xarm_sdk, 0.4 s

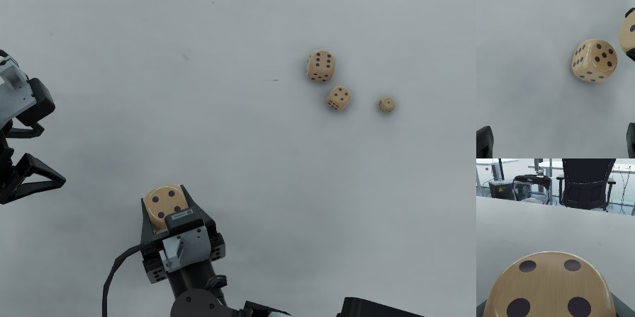R 250 24 126, 94 33 -12, 33 -94 3, 50. L 309 178 150, 2 -69 -72, -84 -40 36, 92. Camera 48 7 972, 29 -9 -95, -2 -100 9
right.set_servo_cartesian([249.8, 24.1, 126.1, 165.9, -82.7, 33.6])
right.set_gripper_position(434)
left.set_servo_cartesian([308.5, 178.1, 149.7, 153.2, -36.1, -47.9])
left.set_gripper_position(793)

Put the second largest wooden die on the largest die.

right.set_servo_cartesian([247.8, 23.3, 108.2, 180.5, -84.7, 18.2])
right.set_gripper_position(72)
left.set_servo_cartesian([308.6, 178.1, 149.7, 153.2, -36.1, -47.9])
left.set_gripper_position(803)
